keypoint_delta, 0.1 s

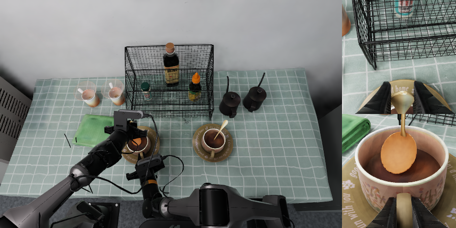R -152 820 210, -30 42 86, 94 -1 33, 11. L -176 708 303, 10 72 69, 99 -1 -13, 16. Camera 873, -4 90 43, 100 5 0

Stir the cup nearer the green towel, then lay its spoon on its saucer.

R500500500510500504489500496 L503464495485501501518501497
